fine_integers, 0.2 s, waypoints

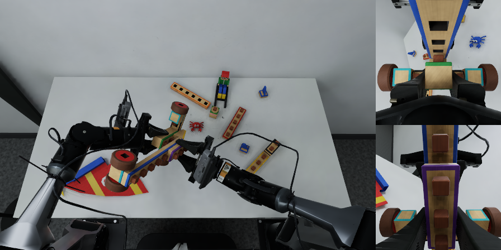R 218 34 256, 50 87 -6, 63 -31 71, 31. L 253 85 247, 25 -77 -58, -63 33 -70, 31. Camera -4 14 884, 42 -1 -91, 1 -100 1
21756,3377,25584,-13089,-17281,-20281,3102,25310,8536,24719,10997,-24753,13810,3123

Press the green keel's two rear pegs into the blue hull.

21756,3376,25574,-13097,-17290,-20268,1696,25208,8274,24697,10938,-24806,13790,1625
